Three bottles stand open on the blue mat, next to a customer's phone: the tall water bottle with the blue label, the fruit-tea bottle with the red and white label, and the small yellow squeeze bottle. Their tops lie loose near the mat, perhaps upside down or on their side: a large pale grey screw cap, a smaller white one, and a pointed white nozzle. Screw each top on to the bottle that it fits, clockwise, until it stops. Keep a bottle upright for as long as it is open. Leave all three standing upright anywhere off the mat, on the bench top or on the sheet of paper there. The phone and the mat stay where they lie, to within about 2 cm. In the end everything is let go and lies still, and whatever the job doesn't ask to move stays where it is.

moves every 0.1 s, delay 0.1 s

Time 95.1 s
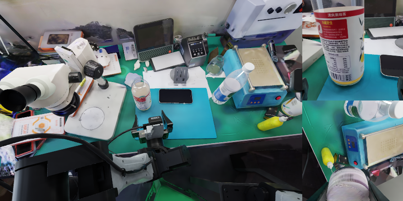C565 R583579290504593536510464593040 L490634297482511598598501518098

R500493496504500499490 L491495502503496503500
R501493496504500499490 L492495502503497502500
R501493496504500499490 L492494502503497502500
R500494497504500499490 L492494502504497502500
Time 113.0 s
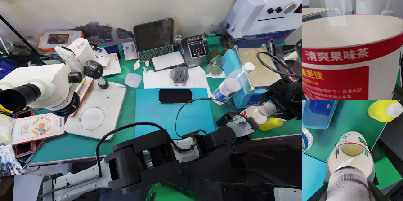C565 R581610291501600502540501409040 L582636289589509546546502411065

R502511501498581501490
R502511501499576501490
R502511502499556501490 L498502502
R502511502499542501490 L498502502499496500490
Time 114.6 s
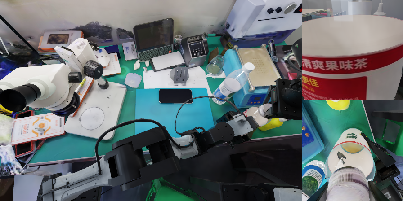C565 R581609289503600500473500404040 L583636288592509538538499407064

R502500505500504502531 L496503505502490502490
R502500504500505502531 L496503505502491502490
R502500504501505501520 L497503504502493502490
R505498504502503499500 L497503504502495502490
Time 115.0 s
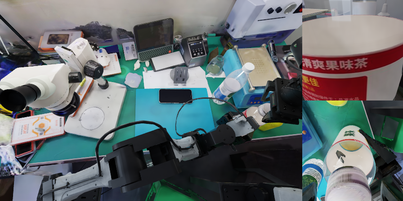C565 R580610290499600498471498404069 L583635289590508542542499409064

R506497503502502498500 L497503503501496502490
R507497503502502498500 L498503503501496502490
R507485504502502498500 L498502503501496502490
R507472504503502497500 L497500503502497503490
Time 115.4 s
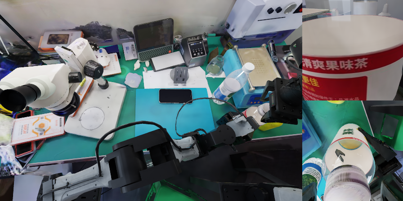C565 R579610290498600498470498405069 L583635289590508543543499410064

R507461503505501497500 L498500503502497503490
R508459499504501497500 L498500502502497503490
R507473495501501497500 L498501503502497503490
R507486494499501497500 L498500503502497503490
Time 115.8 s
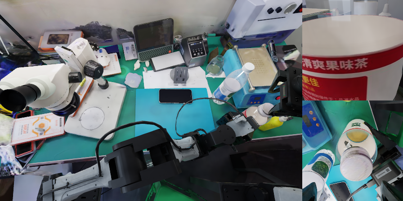C565 R579599292498600504469504405069 L583635289590509543543499410064

R507496494498501497500 L498500503502497503522
R507498497499501497500 L498500502502497503522
R507498499 L498500502502497503520
R508498500501501497500 L498493503503497499500
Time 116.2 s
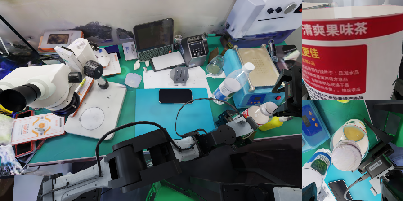C565 R579597291498600503469502405069 L583637289590512543543499410084

R508498501501501497500 L499489503504497498500
R507498501501501497500 L499487503504497497500
R507498501501501497500 L499487503504497497500
R508498501501501497500 L489483497504497497500
R508498501501501497500 L479479492504497497500
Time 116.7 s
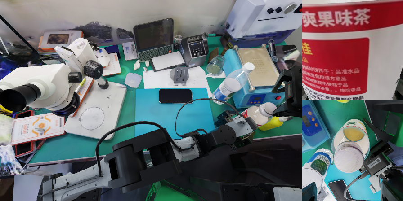C565 R579597291498600503469502405069 L582640288589515543543500410086

R507498501501501497500 L472473488504497496500
R507498501501501497500 L476451490506497491500
R508498501501501497500 L480449494505496490500
R508498501501501497500 L488448499506496488500
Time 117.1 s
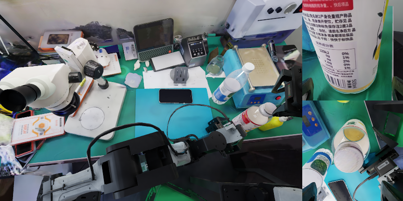C565 R579597291498600503469502405069 L574645284588522542542502409086

R507498501501501497500 L492447501506496487500
R507498501501501497500 L493447501506496487500
R508498501501501497500 L492449501506496488500
R508498501501501497500 L493449501506497488500
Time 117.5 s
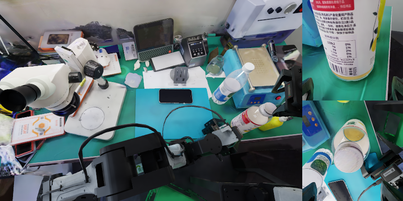C565 R579597291498600503469502405069 L569644282588522542543502410086

R507498501501501497500 L494449501506497488500
R507498501501501497500 L494451501506497488500
R508498501501501497500 L494451500506497489500
R508498501501501497500 L496452501506497489500
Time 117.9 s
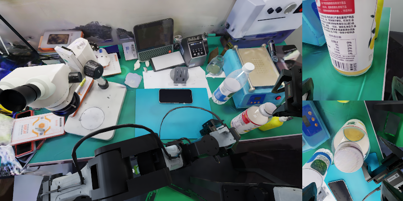C565 R579597291498600503469502405069 L566642280588521542543502410086

R507498501501501497500 L498453503506497489500
R507498501501501497500 L500454504506496488500
R508498501501501497500 L500456505506496489500
R508498501501501497500 L500457505505496489500
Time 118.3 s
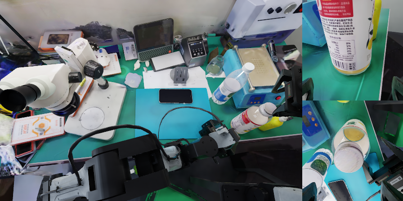C565 R579597291498600503469502405069 L566641280588520542543502410086

R507498501501501497500 L500458504505497489500
R507498501501501497500 L500458504505497490500
R508498501501501497500 L500457504505497490500
R507498501501501497500 L501458504505497490500
R507498501501501497500 L501458504505497490500
R507498501501501497500 L501458504506497490500
R508498501501501497500 L501458504506497490500
R508498501501501497500 L501458504506497490500
R507498501501501497500 L501458504506497490500
R507498501501501497500 L501458504506497490500
R507498501 L501461504505497490500
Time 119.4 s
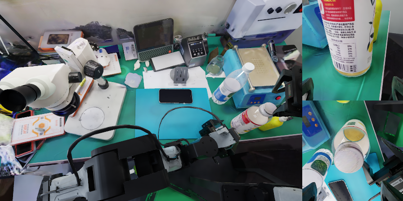C565 R579597291498600503469502405069 L566640280588520543543501410086

R507498501 L500472503504498493500
R507498501 L499487502502499497500
R507498501 L498499501
R506498501 L498502501
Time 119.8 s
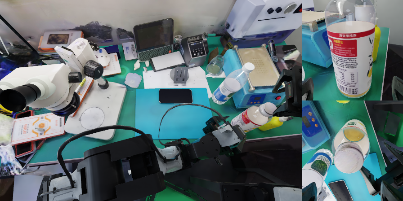C565 R580597291498600503469502405069 L566630281589510545545500411086

R505498501 L499502501
R503498501
R502498501
R502498501
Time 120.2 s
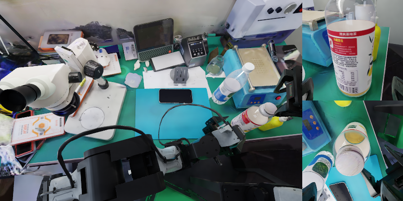C565 R581598291500600503468502405069 L566630281589510545545500411086

R502498501
R501498501
R501498501
R501498501
R501498501
R501498501
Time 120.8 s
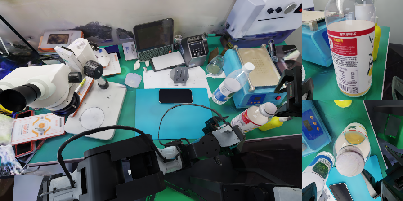C565 R581597291500600503468503405069 L566630281589510545545501411086

R501498501
hold
hold
hold
hold
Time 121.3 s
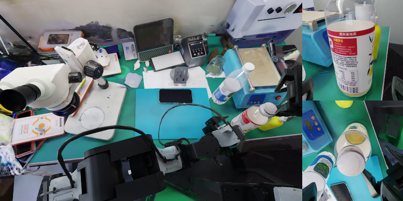C565 R581597291501600503468503405069 L566630281589510545545501411086

hold
hold
hold
hold
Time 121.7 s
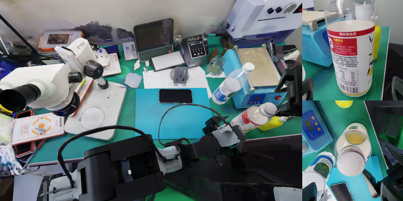C565 R581597291501600503468503405069 L566630281589510545545501411086

done
